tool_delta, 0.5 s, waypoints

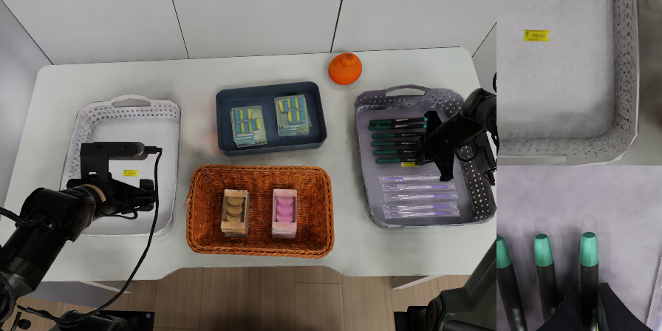R 364 846 376, -17 99 0, 2 0 -100, 9. L -272 664 244, 1 89 46, 100 1 -3, 99. Camera 864, -5 92 40, 100 6 0

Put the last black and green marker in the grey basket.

R499500500500500500492 L503501498500500500501
